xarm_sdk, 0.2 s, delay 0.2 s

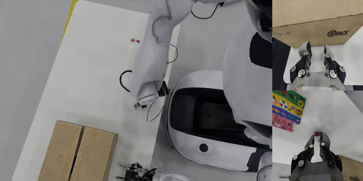R 315 26 20, 2 -2 -100, -44 90 -2, 17. L 351 340 113, 92 -5 -38, -10 -99 -11, 41. Camera 310 204 968, 4 -23 -97, -99 -16 0
right.set_servo_cartesian([314.7, 26.4, 20.2, -178.6, 0.8, -153.7])
right.set_gripper_position(132)
left.set_servo_cartesian([351.3, 340.3, 113.4, -164.2, -66.6, -20.4])
left.set_gripper_position(325)

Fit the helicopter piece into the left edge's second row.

right.set_servo_cartesian([317.4, 27.2, 29.0, -178.5, 1.1, -153.6])
right.set_gripper_position(99)
left.set_servo_cartesian([351.1, 340.1, 113.3, -164.2, -66.6, -20.5])
left.set_gripper_position(331)
